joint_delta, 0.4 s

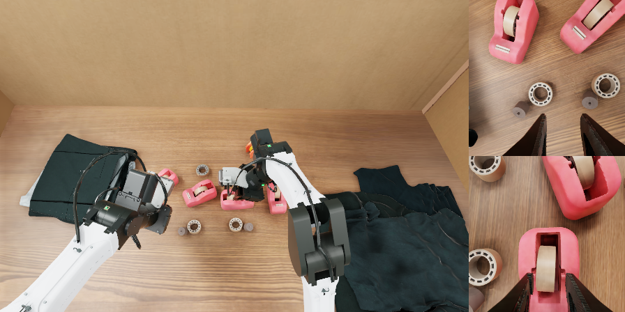R joints 14 127 99 -59 -30 -78, 404 -69 62, -8 49 -87, 100 5 -6, 29. L joints -20 86 61 -43 0 0, 324 138 129, 37 -12 -92, -32 -95 -1, 29. Camera 68 -48 889, 49 -1 -87, 0 -100 2

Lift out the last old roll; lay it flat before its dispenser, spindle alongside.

R490400510486600496514 L500500500500500500501
